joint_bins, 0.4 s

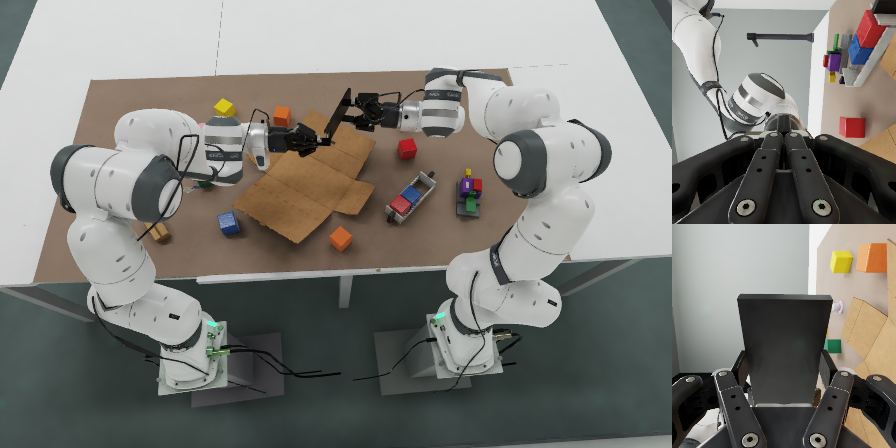R joints -29 19 39 -123 96 113 -52, 572 -76 201, 18 98 -1, 0 -1 -100, 67. L joints -24 13 0 -127 -101 98 -130, 460 -20 200, -11 -99 1, -2 -1 -100, 1. Camera -234 -6 1111, 43 -3 -90, -5 -100 1

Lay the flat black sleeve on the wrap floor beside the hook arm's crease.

151 140 122 162 40 135 195 76 135 107 142 123 164 147 134 121
